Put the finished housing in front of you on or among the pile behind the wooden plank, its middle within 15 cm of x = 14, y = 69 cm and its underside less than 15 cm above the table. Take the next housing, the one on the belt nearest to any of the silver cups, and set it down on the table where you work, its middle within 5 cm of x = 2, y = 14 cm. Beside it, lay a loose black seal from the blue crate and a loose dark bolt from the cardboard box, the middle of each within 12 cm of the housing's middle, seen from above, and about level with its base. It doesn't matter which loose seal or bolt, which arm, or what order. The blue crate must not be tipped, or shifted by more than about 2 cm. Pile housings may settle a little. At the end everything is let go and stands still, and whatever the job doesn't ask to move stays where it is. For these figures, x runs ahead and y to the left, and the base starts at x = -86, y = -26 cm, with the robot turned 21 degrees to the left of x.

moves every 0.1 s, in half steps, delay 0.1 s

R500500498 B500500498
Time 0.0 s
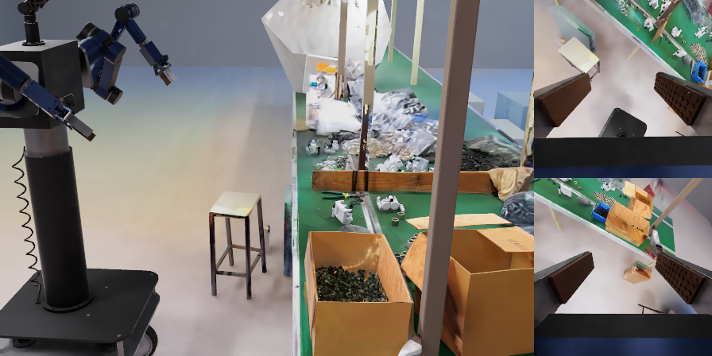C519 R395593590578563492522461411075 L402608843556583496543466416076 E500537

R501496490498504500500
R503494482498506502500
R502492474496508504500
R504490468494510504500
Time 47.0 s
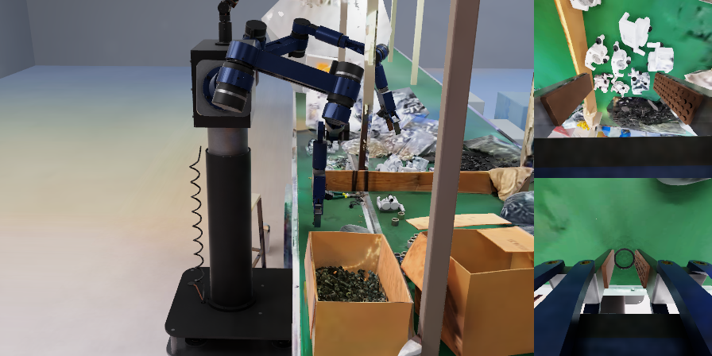C519 R544705709500600500497500400027 L634658832532595497486508599074 E500537

hold
R500504500
R500506500
R500506500
R500504500
R500504500
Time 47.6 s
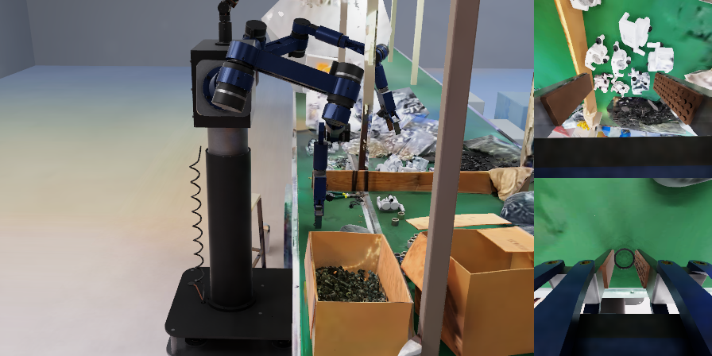C519 R544706709500600499496499400027 L634658832532595497486508599074 E500537

R500506500
R500506500
R500504500
R502504500
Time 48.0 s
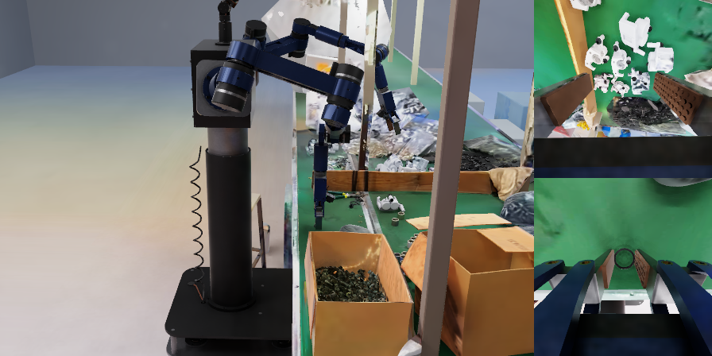C519 R545707708500600499496499400027 L634658832532595497486508599074 E500537

R502504500
R500504500
R500506500
R500506500
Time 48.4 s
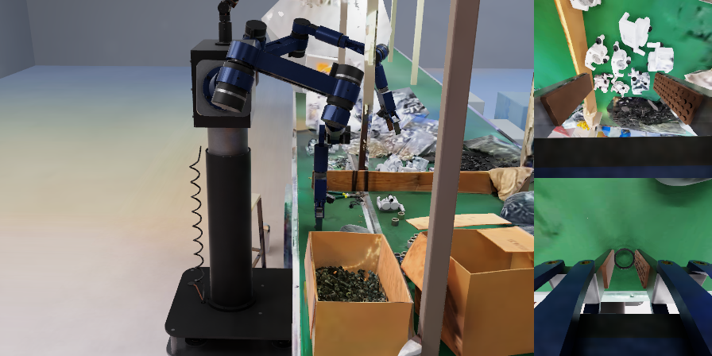C519 R545708708500600499496499400027 L634658832532595497486508599074 E500537

R500502500500500500514
R500500502500500500509
R500500502500500500506
hold
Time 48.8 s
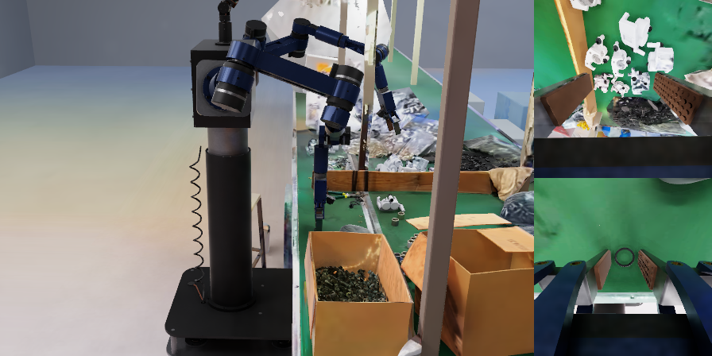C519 R545708709500600499496499400036 L634658832532595497486508599074 E500537

hold
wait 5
R508484496
R524438487500508498500
R535380479500516498500
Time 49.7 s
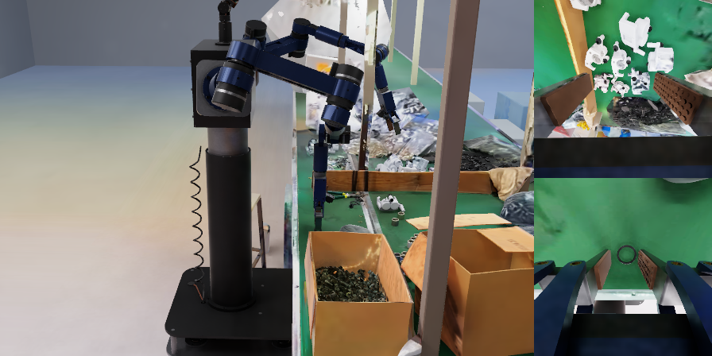C519 R545703708500600500494500400036 L634658832532595497486508599074 E500537

R541334467500518498500
R527308459500520498500
R507306456500520498500
R487324456502516498500
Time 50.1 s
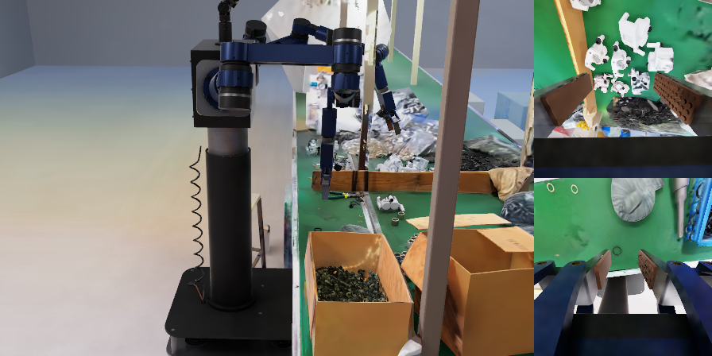C519 R549665700499600499480499402036 L634658832532595497486508599074 E500537

R477364461502512498500
R481418475500508498500
R494468490
R500494500
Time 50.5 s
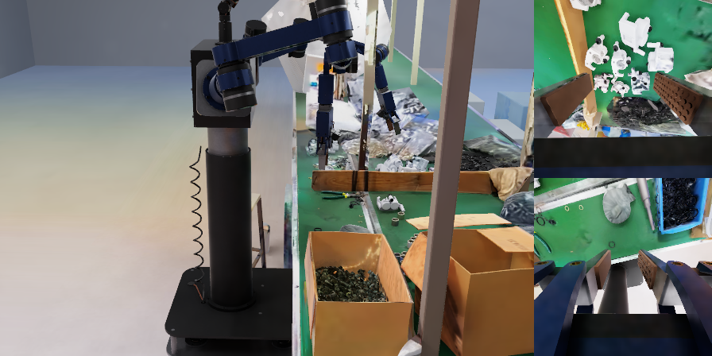C519 R546646694500600500473500404036 L634658832532595497486508599074 E500537

hold
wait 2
R502500496502504502500
R512504488504512504500
R527508473504524506500
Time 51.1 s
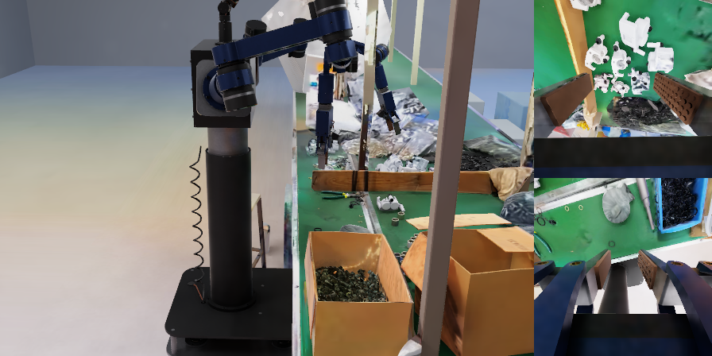C519 R546646693499600501470500405036 L634658832532595497486508599074 E500537

R539512459506536508500
R548516440508546510500
R555522420508556512500
R561528400508566514500
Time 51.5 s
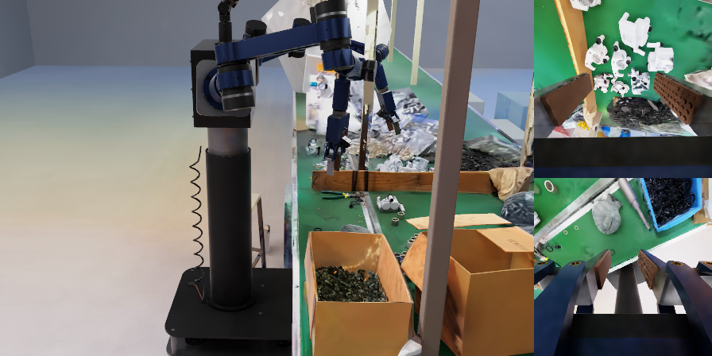C519 R556649682493599508440502420036 L634658832532595497486508599074 E500537

R560532380506570514500
R553536356502574512500
R545540337500580510500
R534540317498582510500
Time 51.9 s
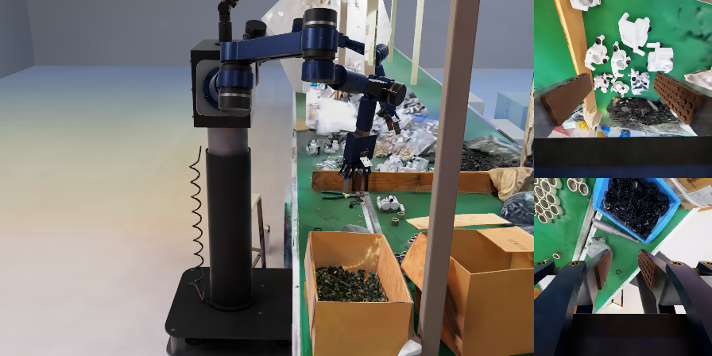C519 R568657653491598516407498463036 L633658832532595498485508599074 E500537

R520538303494580508500
R502532296490578506500
R486522292488574506500
R472514297488570504500
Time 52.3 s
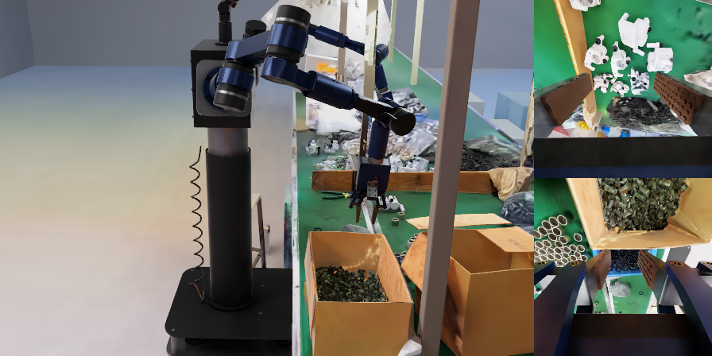C519 R569663612495599514402492520036 L633658832532595498485508599074 E500537

R460504307486566500500
R453494323484558500500
R451488347484548500500
R456486379486538500500
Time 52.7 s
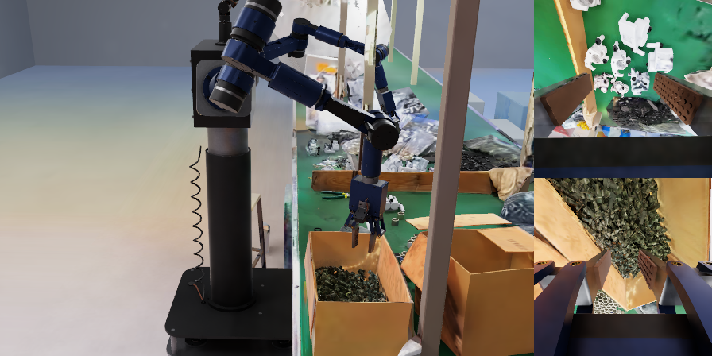C519 R560663575499600505420496560036 L634658832532595497486508599074 E500537

R465486411490528498500
R478492449494516498500
R489496478498506500500
R498500496
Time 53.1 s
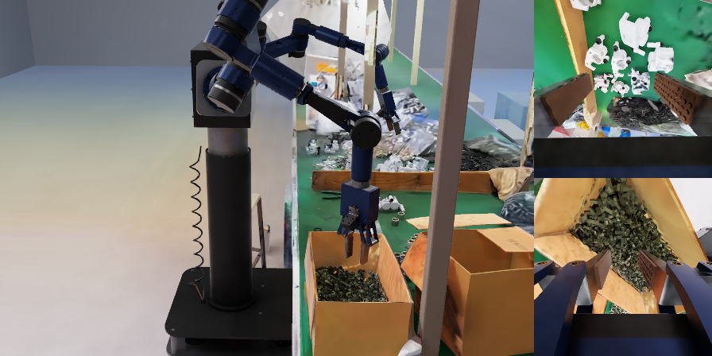C519 R555660562500600500429500571036 L634658832532595497486508599074 E500537

hold
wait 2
R506532498500502500500
R510606492500508500500
R496664490500514502500
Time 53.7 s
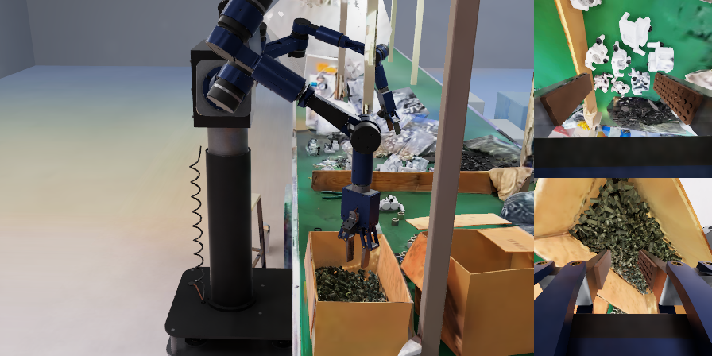C519 R557670561502600500431501573036 L634658831532595497486508599074 E500537

R478644495500512504500
R480568501500506504500
R492516504
hold
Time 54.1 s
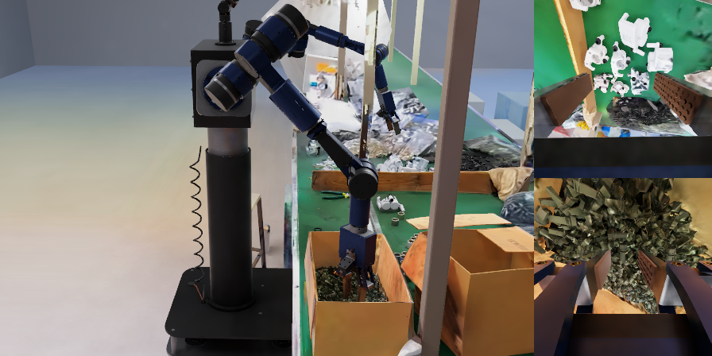C519 R555689561499600500435500576036 L633658832532595498485508599074 E500537

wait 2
R498506496
R498510494
R496512494
R498508496
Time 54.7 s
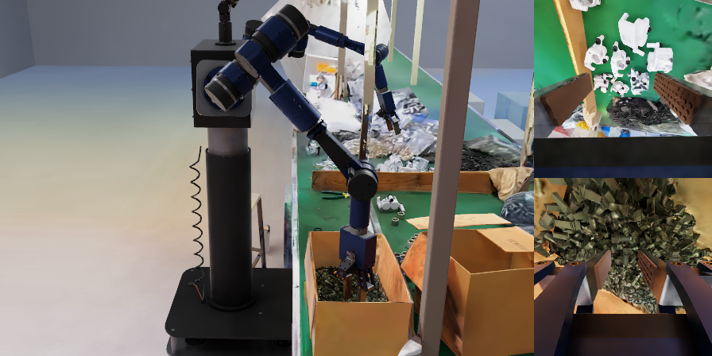C519 R555690559500600499436500576036 L633658832532595498485508599074 E500537

R498508498
R500510500
R500510502
R500508500
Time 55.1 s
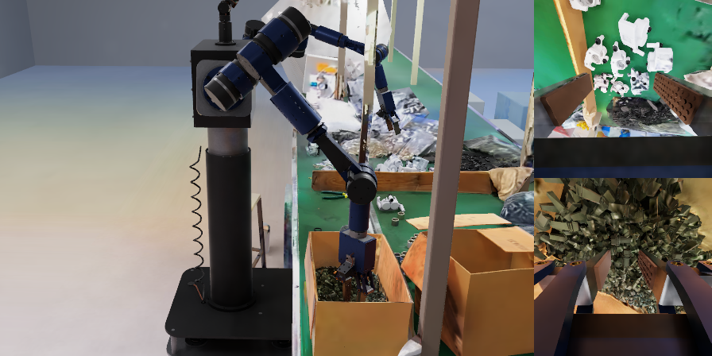C519 R555691559500600500435500576036 L633658832532595498485508599074 E500537

R500508500
R500508500
R500506502
R500504500
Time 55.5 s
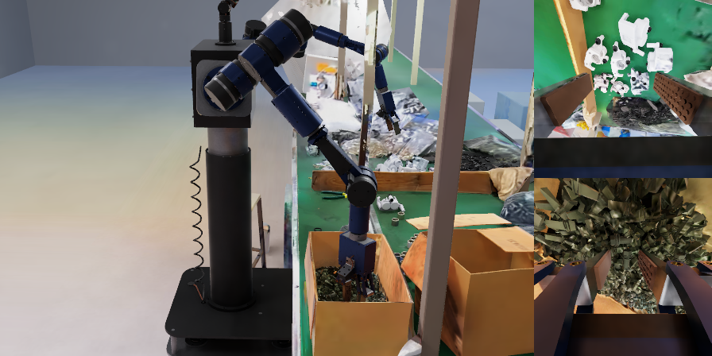C519 R555693559500600500435500576036 L633658832532595498485508599074 E500537

R500504500
R500506500
R498506500
R500506500
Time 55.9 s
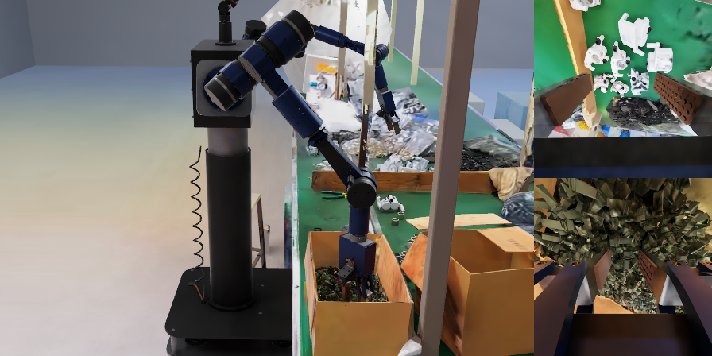C519 R555694559500600499435500576036 L633658832532595498485508599074 E500537

R500504500
R500504500
R500506500
R500506500
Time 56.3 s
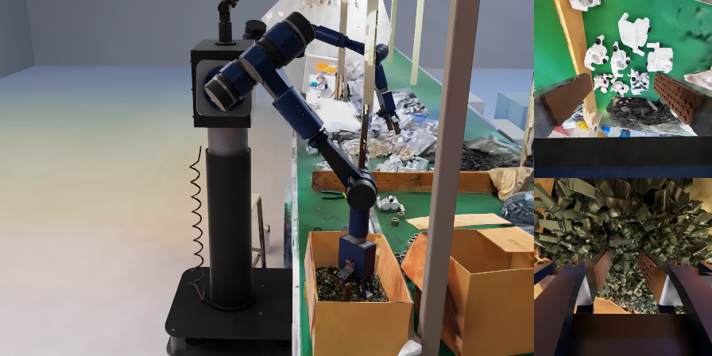C519 R555695559500600499436500576036 L633658832532595498485508599074 E500537

R500504502
R500502502
R500502500500500500464
R500502500500500500464
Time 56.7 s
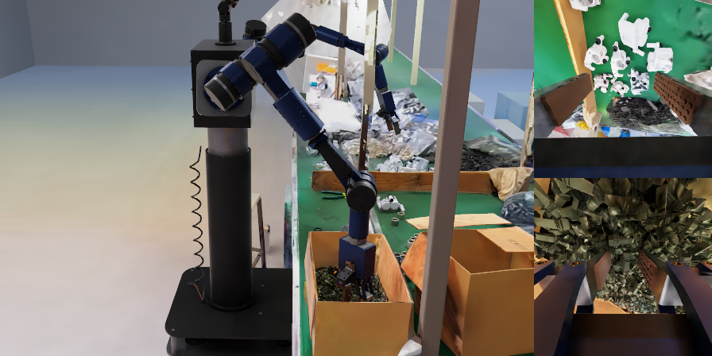C519 R555695559500600500435500576024 L633658832532595498485508599074 E500537

R500500500500500500477
R500500500500500500487
R500500500500500500487
R500500500500500500487
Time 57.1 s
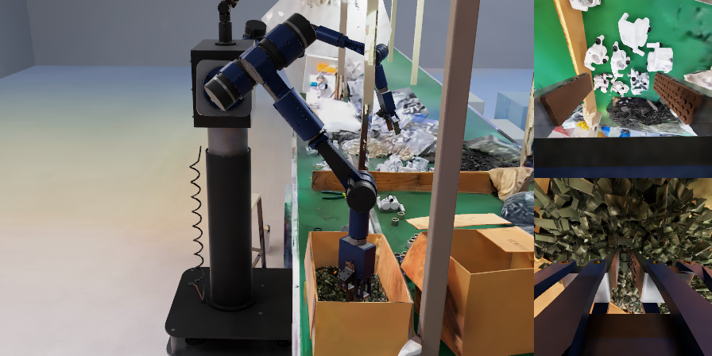C519 R555695559500600500435500576014 L633658832532595498485508599074 E500537

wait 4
R506488506500498500490
R521456519502492500490
R535416537504488500490
R541382545502486498490
R537366545500482498490
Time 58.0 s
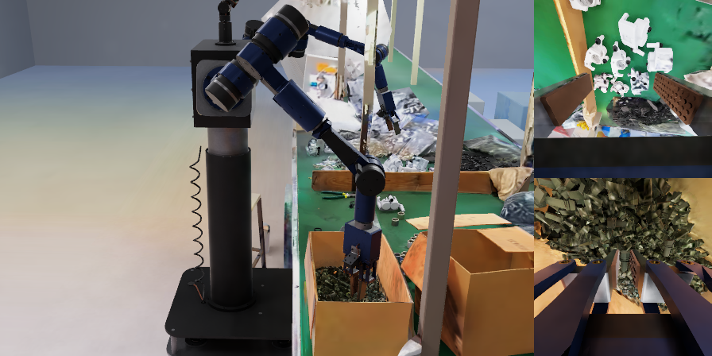C519 R559680567498600502429498571014 L633658832532595498485508599074 E500537

R527364539500482498490
R517376532498486496490
R505402520498490496490
R502440510498494496490
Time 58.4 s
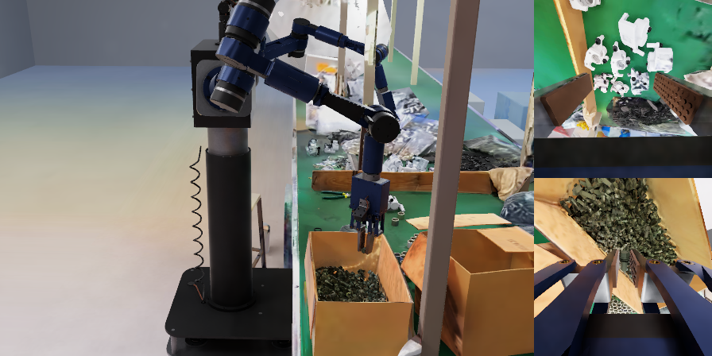C519 R562655574499600500422499563014 L633658832532595498485508599074 E500537

R502478504
R502496502
hold
hold
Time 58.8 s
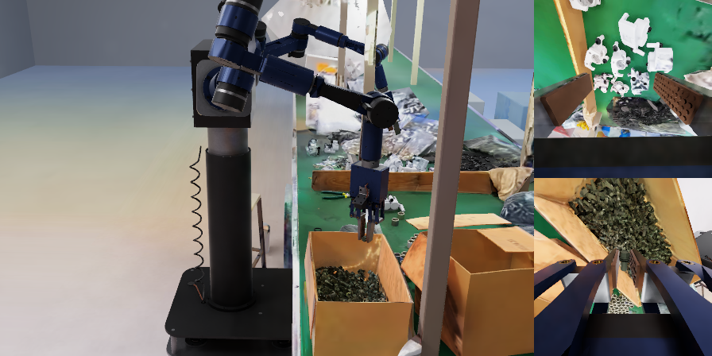C519 R562652574500600500421500562014 L633658832532595498485508599074 E500537

hold
R502502506500498502490
R511508528502486502490
R524516559504472502490
R531524587504460502490
R536528613504446502490
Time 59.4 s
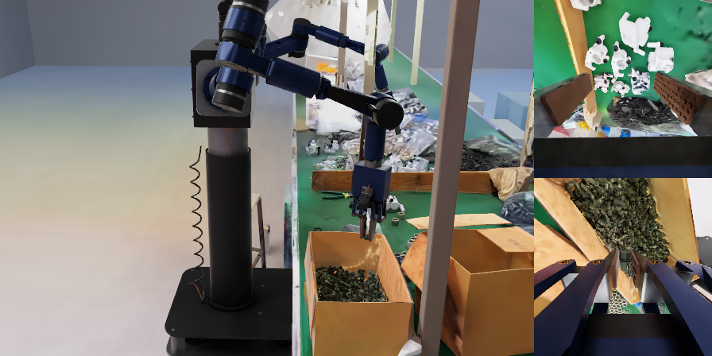C519 R566655584498600501412498547014 L634658832532595497486508599074 E500537

R537528637504436504490
R531528657504430502490
R524526671506424500490
R512522680504418500490
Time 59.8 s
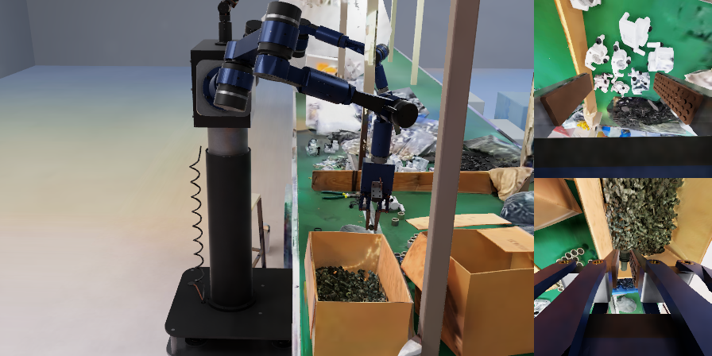C519 R572661615496600503400496497014 L634658832532595497486508599074 E500537

R498520684502416500490
R484516685502416498490
R470512677502416496490
R457508665502420496490
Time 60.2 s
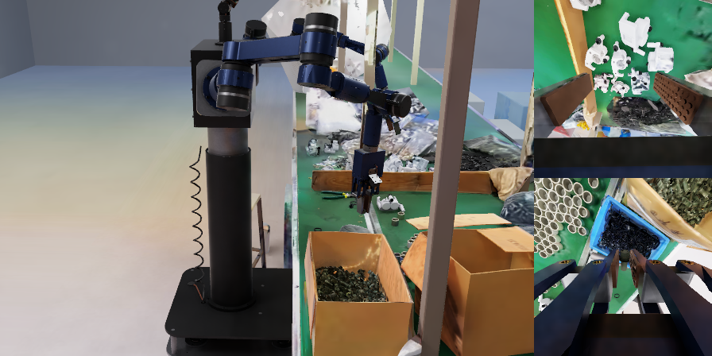C519 R570665653496600502421498439014 L634658832532595497486508599074 E500537

R449506650502426496490
R444504632500432496490
R445502610498442496490
R451502588500452496490
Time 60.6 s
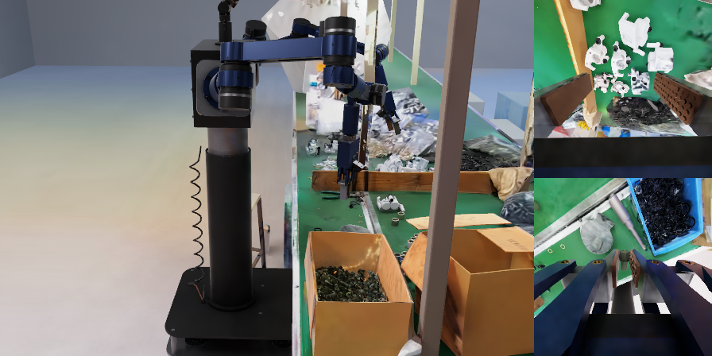C519 R559666681498600500460500408014 L634658832532595498485508599074 E500537

R462502561500464498490
R477502533500480498490
R490502514500492498490
hold
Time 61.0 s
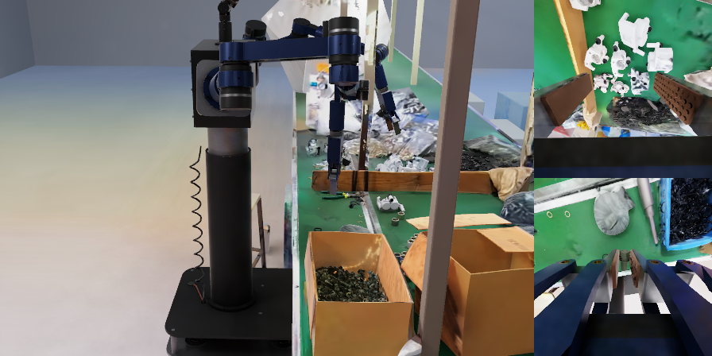C519 R554666689500600500477500403014 L634658832532595498485508599074 E500537

hold
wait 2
R506520508
R517576525
R513636542
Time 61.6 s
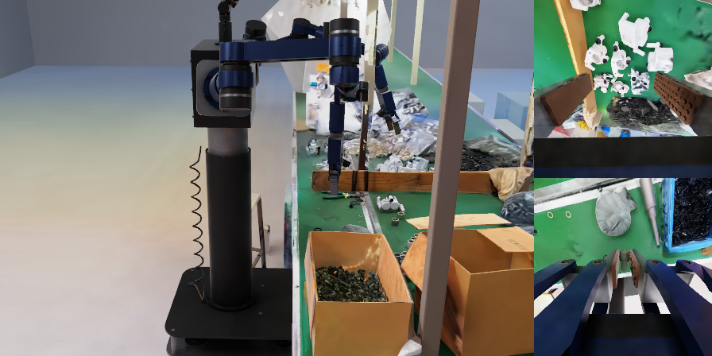C519 R557673692501600500477500403014 L634658832532595497486508599074 E500537

R496670548
R475662545
R471608529
R482544513
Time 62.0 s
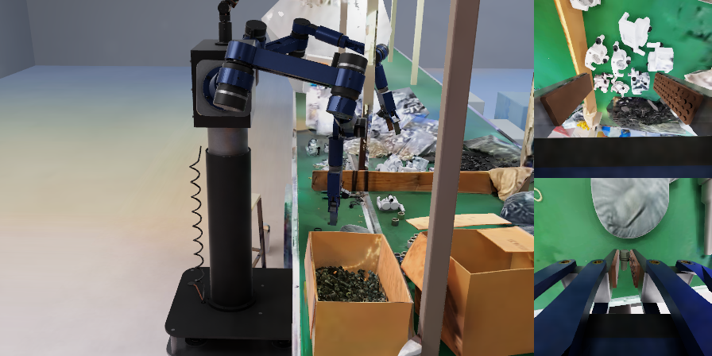C519 R554703701500600500478500403014 L634658832532595497486508599074 E500537

R494510504
hold
hold
hold
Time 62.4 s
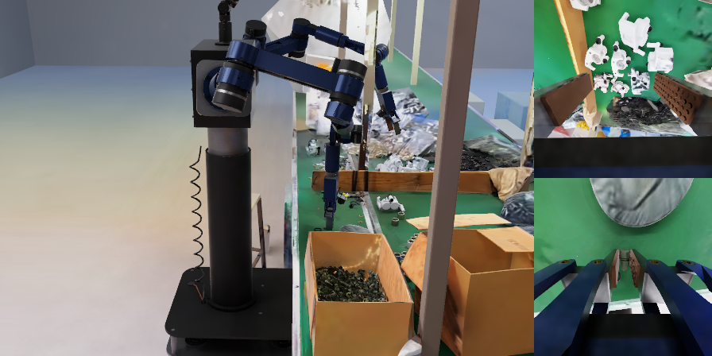C519 R554704701500600500477500403014 L634658832532595497486508599074 E500537

hold
R500502500
R500504500
R500506500
R500506500
R500504500
R500504500
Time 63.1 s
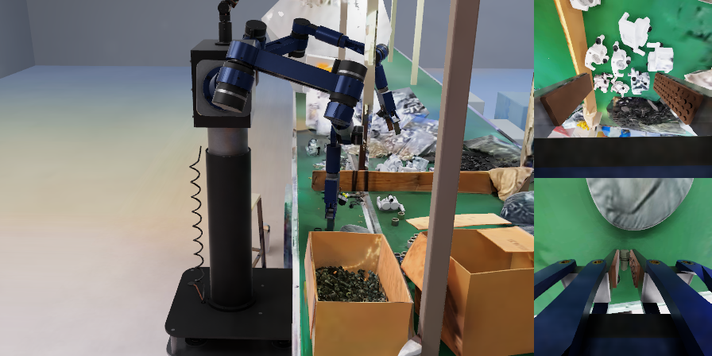C519 R555705700500600500477500403014 L634658832532595497486508599074 E500537

R498506500
R498506500
R500504500
R500504500
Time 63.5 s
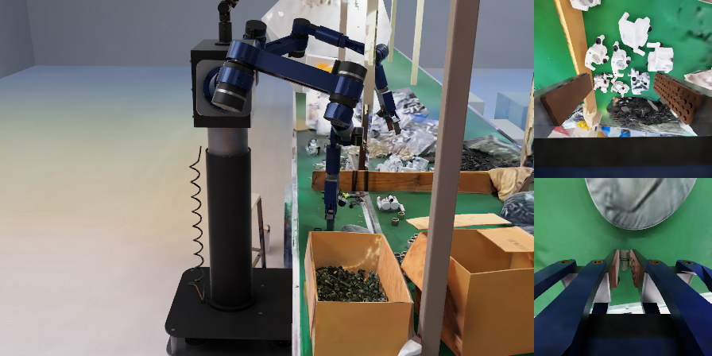C519 R554706700500600500477500403014 L634658832532595497486508599074 E500537

R500506500
R500506500
hold
R500502500500500500540
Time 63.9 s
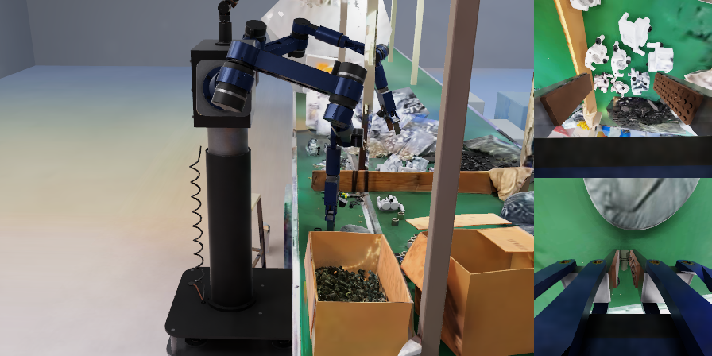C519 R554707700500600500477500403014 L634658832532595497486508599074 E500537

R500500500500500500540
R500500500500500500540
R500500500500500500537
R500500500500500500523
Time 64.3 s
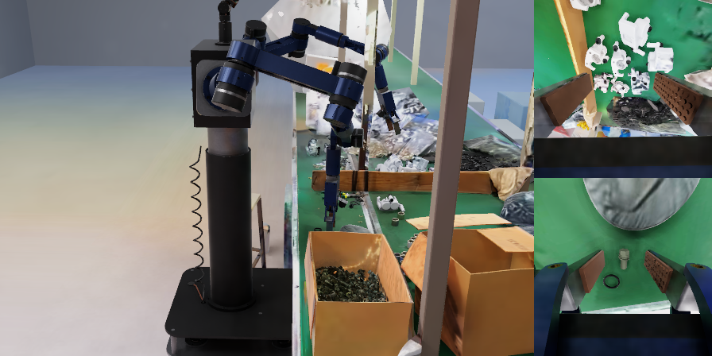C519 R555707700500600500477500403062 L634658832532595497486508599074 E500537

R500500500500500500513
hold
hold
hold
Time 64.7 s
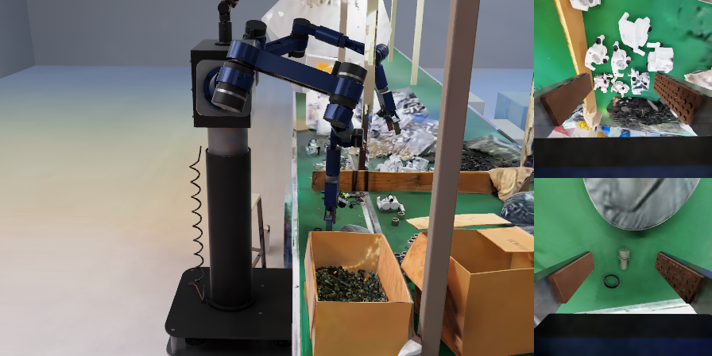C519 R555707700500600500477500403074 L634658832532595497486508599074 E500537

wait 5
R512476496
R538410487
R557338478500502498500
R553300476
R531310479504500498500
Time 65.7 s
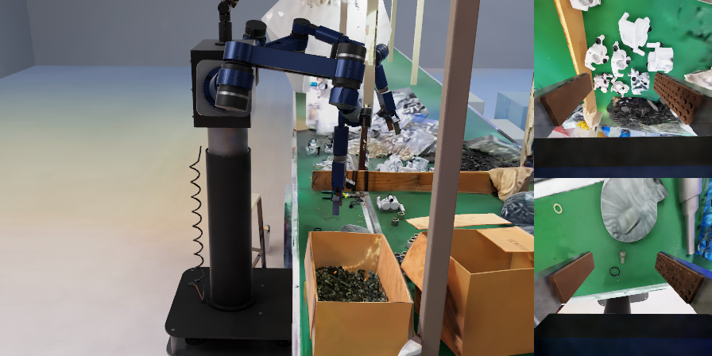C519 R561678697500600500477499403074 L634658832532595498485508599074 E500537

R514370486
R508446494
R506490500
hold
